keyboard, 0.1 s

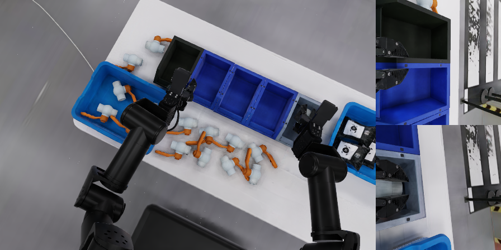R 431 1356 315, 28 75 60, 87 7 -50, 29. L 5 1340 419, 30 70 64, 90 0 -43, 23. Camera 1410, 0 98 19, 100 0 0

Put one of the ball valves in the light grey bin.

R> z15 L> a1 f2 s1 x23
